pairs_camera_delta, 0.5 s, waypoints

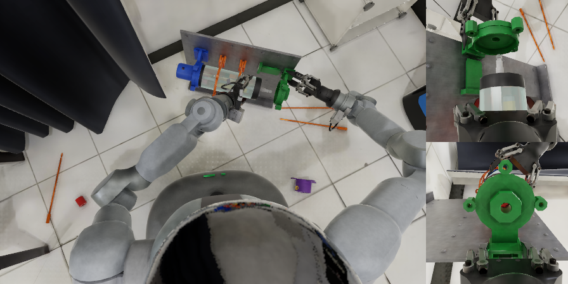R 271 -242 1010, -88 -47 9, 0 -18 -98, 54. L 131 -201 1009, 51 -43 75, -19 79 58, 81. Camera 1268, 0 -18 -98

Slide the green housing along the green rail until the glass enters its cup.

R: position x=-9 y=-1 z=-2 rotation rx=+0.1 ry=-0.2 rz=-0.2 grip=-40 | L: position x=-2 y=-1 z=-8 rotation rx=-0.5 ry=+2.1 rz=-0.3 grip=-41
